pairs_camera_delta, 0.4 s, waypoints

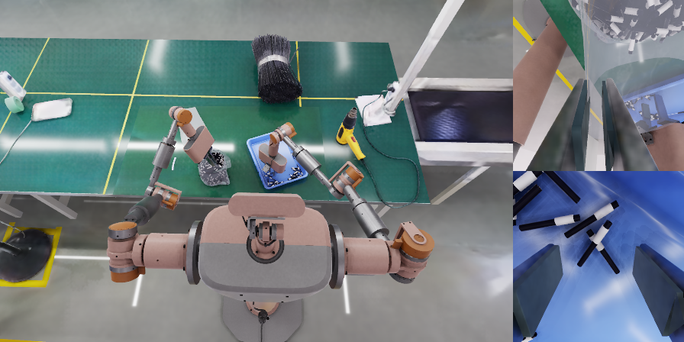R 71 -3 1503, -1 45 89, -76 -58 29, 47. L -195 -38 1364, 41 65 64, 39 -76 52, 8. Camera 1354, -1 -47 -88

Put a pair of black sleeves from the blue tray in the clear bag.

R: position x=+0 y=+7 z=+13 rotation rx=+0.1 ry=+0.2 rz=-0.1 grip=-1 | L: position x=+0 y=+0 z=+0 grip=-5
